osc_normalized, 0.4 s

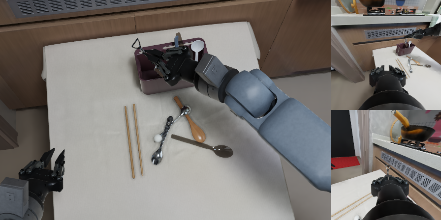R 600 36 209, 63 65 -43, 76 -62 19, 5. L 397 264 176, 73 -23 -65, -30 -95 0, 22. Camera 106 60 1154, 34 -5 -94, -14 -99 0

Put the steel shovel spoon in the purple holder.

[0.189, -0.044, -0.118, 0.337, 0.018, -0.382, 1.00, 0.000, 0.000, 0.000, 0.000, 0.000, 0.000, 0.58]
